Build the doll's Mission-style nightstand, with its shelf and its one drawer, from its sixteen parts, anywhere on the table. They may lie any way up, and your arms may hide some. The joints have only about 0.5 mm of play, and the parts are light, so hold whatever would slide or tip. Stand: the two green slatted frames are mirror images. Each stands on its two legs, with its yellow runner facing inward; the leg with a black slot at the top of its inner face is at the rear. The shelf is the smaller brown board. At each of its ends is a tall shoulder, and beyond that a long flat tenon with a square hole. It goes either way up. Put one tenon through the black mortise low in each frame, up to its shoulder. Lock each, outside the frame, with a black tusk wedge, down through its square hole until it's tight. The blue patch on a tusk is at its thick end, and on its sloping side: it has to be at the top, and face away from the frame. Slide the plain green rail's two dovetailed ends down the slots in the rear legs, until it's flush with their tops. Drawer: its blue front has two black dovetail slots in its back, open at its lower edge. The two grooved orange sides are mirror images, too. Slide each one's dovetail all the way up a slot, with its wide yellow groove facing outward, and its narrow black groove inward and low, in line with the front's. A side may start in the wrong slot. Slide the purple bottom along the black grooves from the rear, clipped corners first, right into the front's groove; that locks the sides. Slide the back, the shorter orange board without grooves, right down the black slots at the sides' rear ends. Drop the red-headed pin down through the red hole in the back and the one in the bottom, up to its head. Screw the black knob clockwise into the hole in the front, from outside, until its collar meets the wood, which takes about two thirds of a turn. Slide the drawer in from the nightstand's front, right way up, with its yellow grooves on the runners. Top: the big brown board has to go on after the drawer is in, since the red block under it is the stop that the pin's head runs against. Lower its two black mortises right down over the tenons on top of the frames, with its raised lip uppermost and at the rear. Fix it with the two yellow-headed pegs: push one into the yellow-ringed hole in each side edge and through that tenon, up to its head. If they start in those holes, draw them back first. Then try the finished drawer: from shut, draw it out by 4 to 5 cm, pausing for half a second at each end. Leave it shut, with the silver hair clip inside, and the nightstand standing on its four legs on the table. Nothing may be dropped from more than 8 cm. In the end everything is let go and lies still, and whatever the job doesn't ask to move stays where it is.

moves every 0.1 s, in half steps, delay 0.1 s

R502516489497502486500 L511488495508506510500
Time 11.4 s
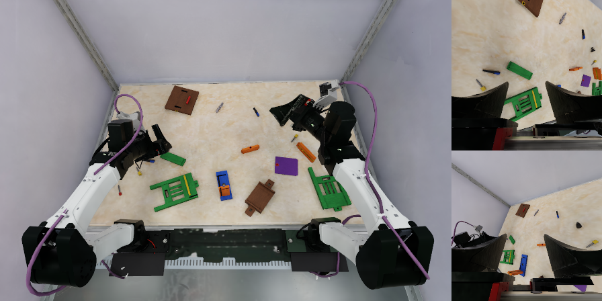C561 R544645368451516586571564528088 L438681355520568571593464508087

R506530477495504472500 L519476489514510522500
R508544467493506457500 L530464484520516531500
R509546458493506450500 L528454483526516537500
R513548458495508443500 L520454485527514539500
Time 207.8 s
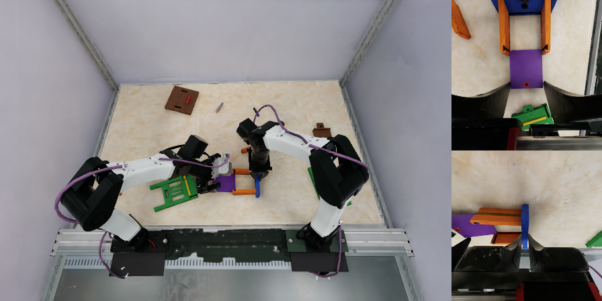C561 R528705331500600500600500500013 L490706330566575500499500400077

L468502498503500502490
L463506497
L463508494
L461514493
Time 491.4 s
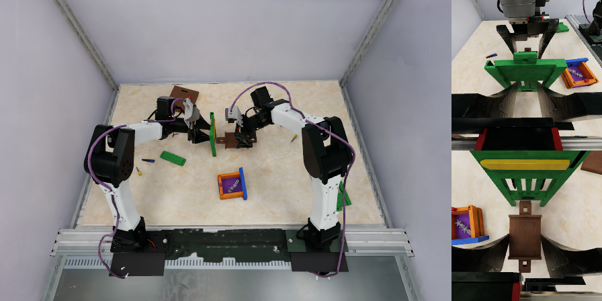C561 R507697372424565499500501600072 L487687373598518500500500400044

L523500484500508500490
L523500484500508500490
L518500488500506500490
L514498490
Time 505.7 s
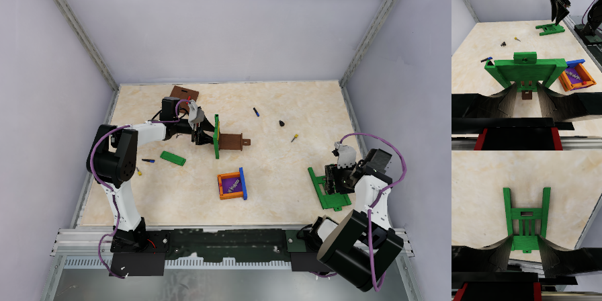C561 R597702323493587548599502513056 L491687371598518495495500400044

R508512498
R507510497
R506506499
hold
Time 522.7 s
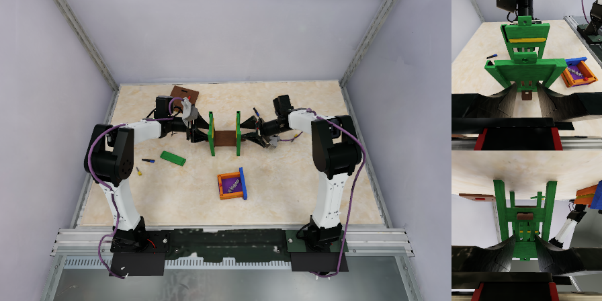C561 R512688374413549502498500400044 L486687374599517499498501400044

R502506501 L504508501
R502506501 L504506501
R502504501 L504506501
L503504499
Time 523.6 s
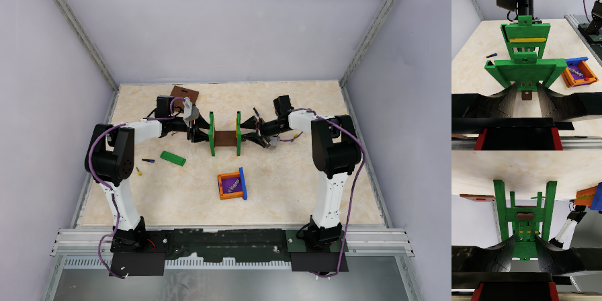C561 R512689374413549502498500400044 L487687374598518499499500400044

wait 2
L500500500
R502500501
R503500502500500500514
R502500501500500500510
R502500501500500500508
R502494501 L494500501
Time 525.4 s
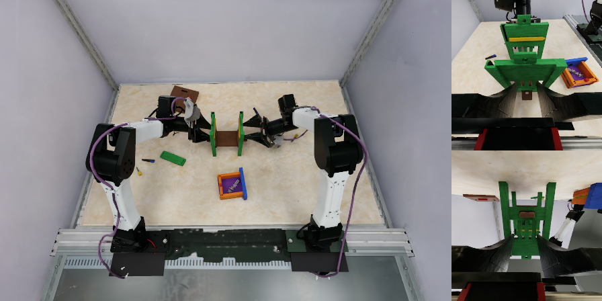C561 R518688375413549501498500400053 L488687374598517497497500400044

R546454490
R532460488 L498500499499498502514
R519466489 L500500500499498502510
R508470488 L500500500499498502508
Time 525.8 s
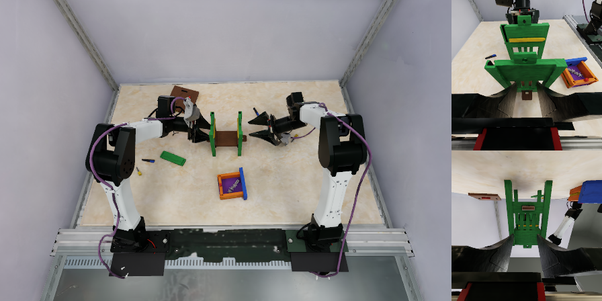C561 R523686375413549501498499400053 L487687374598517497497500400050

R506470492
R504470493
R505470496
R504472498 L492492502
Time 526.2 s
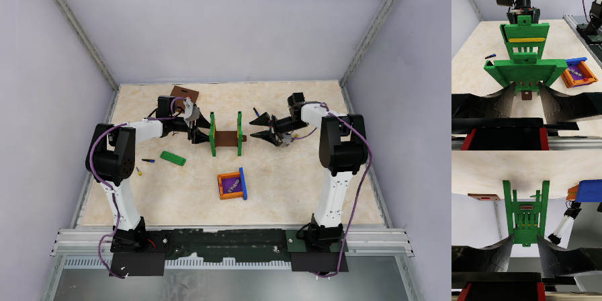C561 R524685374413549500499499400053 L487687374598517497497500400053

R503478499 L484484502
R501490498 L472470503
L468456505
R501508498 L469444506508500498500
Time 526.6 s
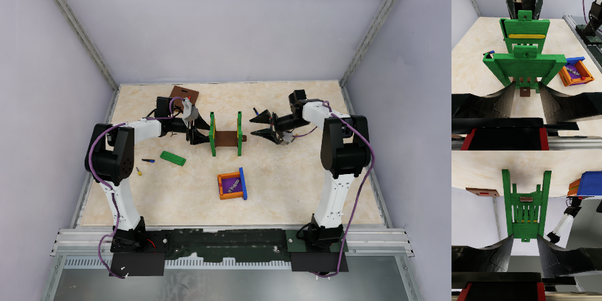C561 R524681374412548501499501400053 L484688374598519499499496400053

R500508500 L482448502511502498500
R500508500 L488454497509504497500
R500508500 L490460493507506497500
R500508500 L489460498505506496500
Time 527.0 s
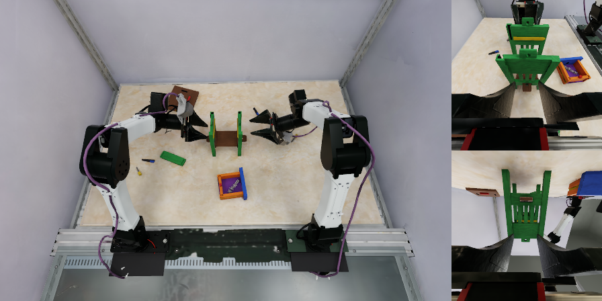C561 R524681374412548501499501400053 L481684374598520500500497400053

R500506500 L488458499506504494500
R500506500 L488458497506504494500
R500506500 L490460493506506494500
R500506500 L492456494507506493500
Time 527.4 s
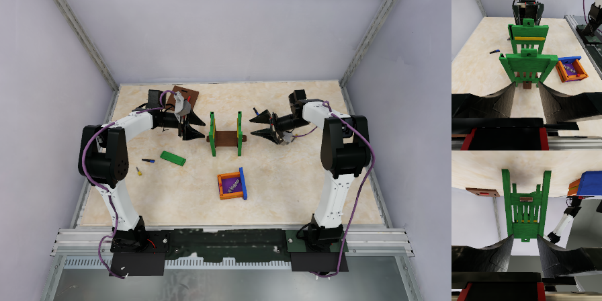C561 R524681374412548501499501400053 L479682374598521500501497400053

R500506500 L498458496508506491500
R500506500 L502466494506506492500
R500506500 L503468495507506493500
R500506500 L503468495507506493500
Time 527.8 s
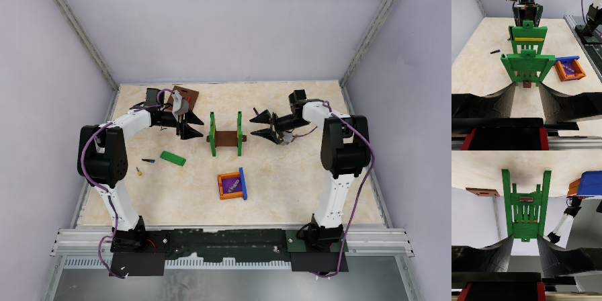C561 R524681374412548501499501400053 L478681374598521500500497400053

R500506500 L504468498507506493500
R500506500 L506468499508504491500
R500506500 L504470501507504493500
R500506500 L503480499506502494500
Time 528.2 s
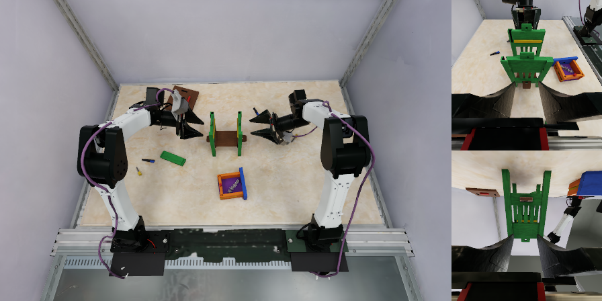C561 R524681374412548501499501400053 L478679374598520499499498400053

R500506500 L502490501
R500506500
R501506498
R501506498
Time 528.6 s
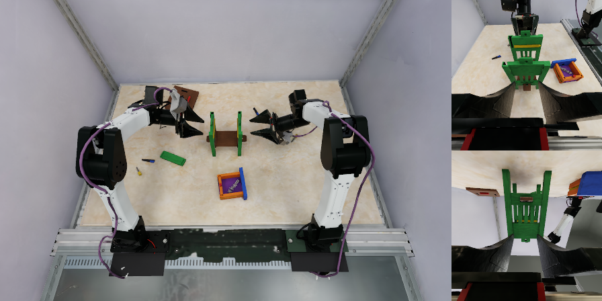C561 R524681374412548501499501400053 L478676374598518498498501400053

R501506498 L500504500
L498506499
L499506497
L499506497
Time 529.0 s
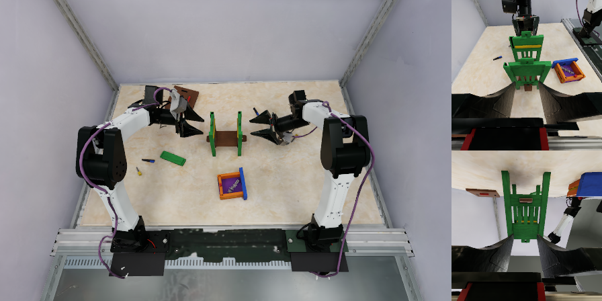C561 R524682374412548501499500400053 L478676374598517498498502400053

L498506496
L498506496
L498506496
R513492506510494492473 L499506497
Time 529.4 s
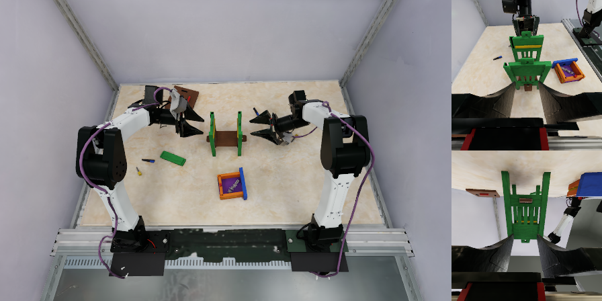C561 R524682374412548501499500400053 L478676375598517499498502400053

R524484514517488485473 L499506497
R529484522529482478480 L499506497
R529486529536478471500
R523496523539474466500
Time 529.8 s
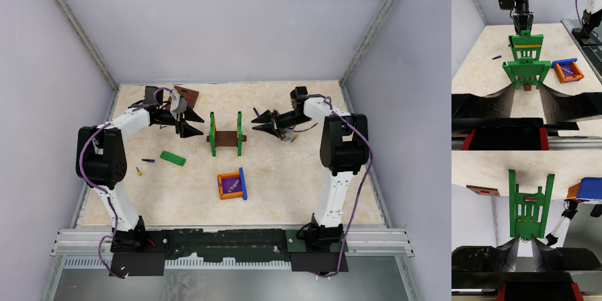C561 R526679378415552502505511401026 L478677374598517498498501400053

R519504518539470463500
R518510517539470463500
R517512518539470463500
R517512518540470462500
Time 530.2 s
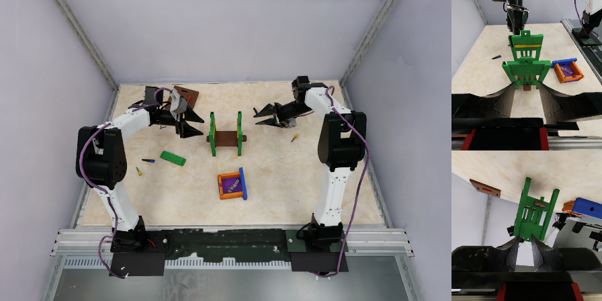C561 R529680382422563503519527406026 L478677374598517498498501400053

R513512521542470463500
R510512521542468463500
R509512523542468463500
R509512526543468461500
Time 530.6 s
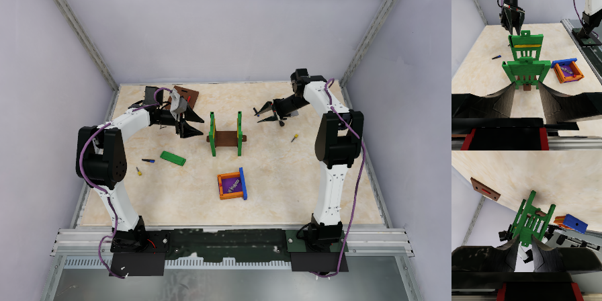C561 R531681386431572506535541415026 L478677374598517498498501400053

R511512527543470461500
R511510527544470462500
R512510532546470461500
R513510535547470462500
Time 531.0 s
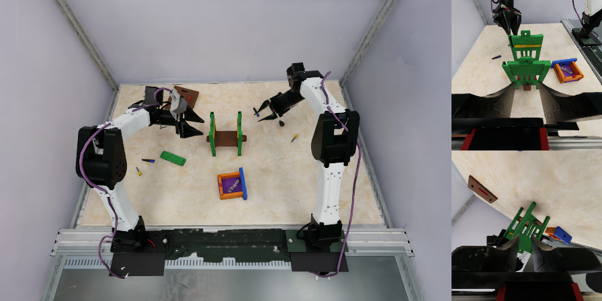C561 R532683389440579510551548429026 L478677374598517498498501400053

R512510544550470461500
R510508546552470462500
R510506550553470464500
R509504554556470463500
